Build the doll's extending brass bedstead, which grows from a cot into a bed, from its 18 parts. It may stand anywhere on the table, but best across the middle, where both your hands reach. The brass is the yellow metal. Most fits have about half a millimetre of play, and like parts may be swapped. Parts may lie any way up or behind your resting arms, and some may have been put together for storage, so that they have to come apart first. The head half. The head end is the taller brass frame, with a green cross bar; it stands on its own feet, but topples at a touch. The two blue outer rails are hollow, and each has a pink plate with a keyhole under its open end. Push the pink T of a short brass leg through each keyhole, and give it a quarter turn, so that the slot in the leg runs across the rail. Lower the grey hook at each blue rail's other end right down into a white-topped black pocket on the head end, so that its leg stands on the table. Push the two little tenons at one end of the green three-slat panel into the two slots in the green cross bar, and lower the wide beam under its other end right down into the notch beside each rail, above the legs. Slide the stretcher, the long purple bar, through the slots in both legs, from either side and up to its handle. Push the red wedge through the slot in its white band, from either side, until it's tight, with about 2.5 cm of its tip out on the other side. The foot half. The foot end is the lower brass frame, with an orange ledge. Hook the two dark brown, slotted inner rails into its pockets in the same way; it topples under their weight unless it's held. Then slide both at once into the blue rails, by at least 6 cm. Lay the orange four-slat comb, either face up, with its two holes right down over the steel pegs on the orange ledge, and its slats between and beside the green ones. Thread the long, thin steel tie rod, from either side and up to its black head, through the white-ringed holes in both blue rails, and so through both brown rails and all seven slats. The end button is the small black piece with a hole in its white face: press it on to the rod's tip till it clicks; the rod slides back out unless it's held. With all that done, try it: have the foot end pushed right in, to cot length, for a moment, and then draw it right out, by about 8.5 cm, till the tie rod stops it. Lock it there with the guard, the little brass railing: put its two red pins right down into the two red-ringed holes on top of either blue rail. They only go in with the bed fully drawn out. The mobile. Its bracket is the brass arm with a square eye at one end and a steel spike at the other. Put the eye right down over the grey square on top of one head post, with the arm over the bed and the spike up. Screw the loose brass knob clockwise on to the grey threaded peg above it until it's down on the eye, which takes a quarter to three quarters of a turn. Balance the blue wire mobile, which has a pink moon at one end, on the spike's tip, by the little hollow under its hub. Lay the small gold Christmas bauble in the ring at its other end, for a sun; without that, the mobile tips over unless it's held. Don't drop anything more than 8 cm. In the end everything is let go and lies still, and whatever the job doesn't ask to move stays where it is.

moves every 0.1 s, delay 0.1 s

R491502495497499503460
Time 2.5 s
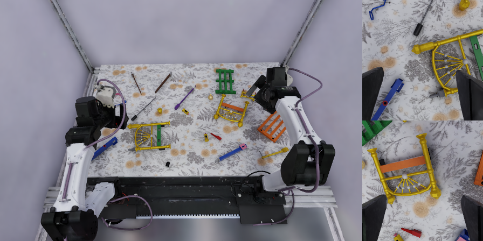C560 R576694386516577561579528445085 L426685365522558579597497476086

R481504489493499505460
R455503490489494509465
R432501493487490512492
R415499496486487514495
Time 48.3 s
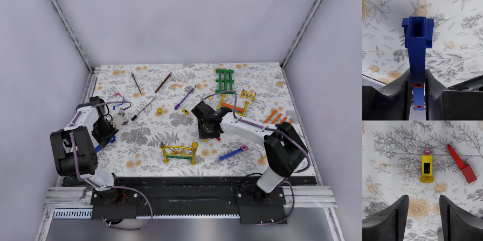C560 R521724358496591541599499510036 L401726350499600496573498431013

R498518517503500501500
R500524516
R501529511
R501529507
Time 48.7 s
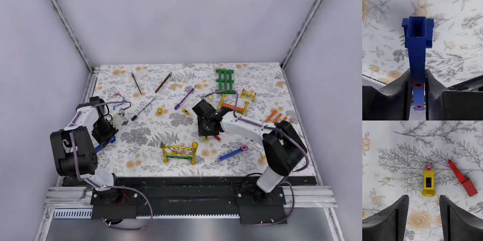C560 R521726362495590544600501509036 L401726350499600496573498432013

R501524505
R500521504
R500518503
R501519501498500499500
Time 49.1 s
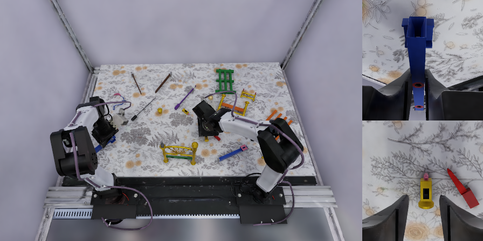C560 R521729364495589545600501509036 L401726350499600496573498432013

R502521500497500498500
R503522499496500498500
R503520498496500498500
R502517498497499498500
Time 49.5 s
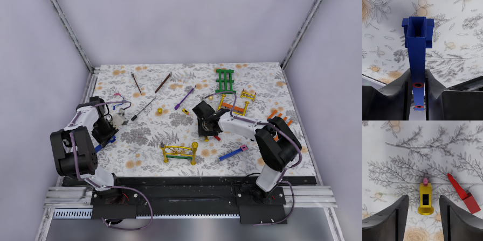C560 R522732365496590544600500508036 L401726350499600496573498432013

R501515497498499498500
R500514497
R501514497498499499500
R501514497497499499500
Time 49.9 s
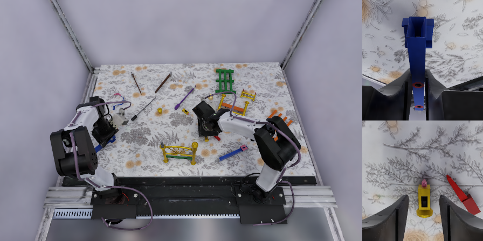C560 R522732365496590544600500508036 L401726350499600496573498432013

R501513496497499499500
R500508498
R499502499
R498499500
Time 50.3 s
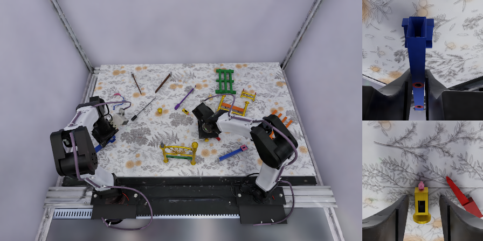C560 R522736364498591542600498509036 L401726350499600496573498432013

R498499500
R498499499
hold
hold
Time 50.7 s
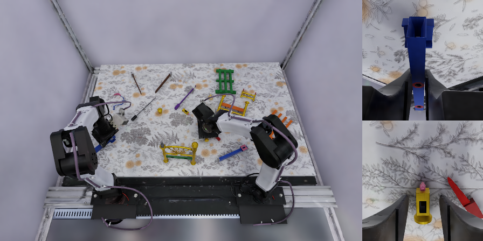C560 R522736364497591542600499509036 L401726350499600496573498432013

hold
R500499500500500500463
R500499500500500500463
R500499500500500500475
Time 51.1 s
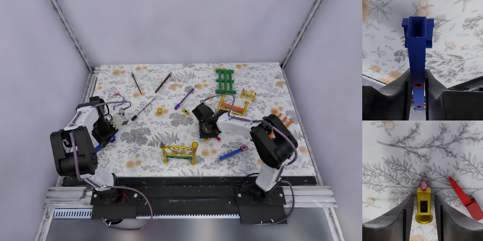C560 R522736364497591541600499510014 L401726350499600496573498432013

R501499500500500500487
R500499500501500500487
R501499500500500499487
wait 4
R503497497499500498490 L505495505503500497490
R505494494498500497490 L511490511506500495490
R499483492497495499490 L527475531517504490490
R494472490496490500490 L541460547527507486490
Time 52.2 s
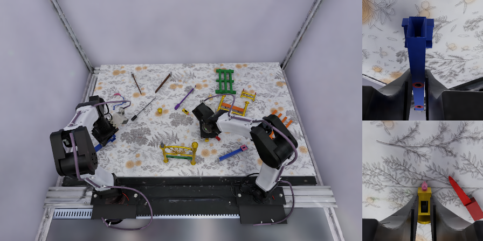C560 R522736363498592540599498510014 L402725353501600500573499431013

R477462496496478506490 L558449556534512480490
R460454504498468513490 L568443558537516476490
R449456511500460518490 L577444551534520472490
R446463510501455519490 L583447545531525470490
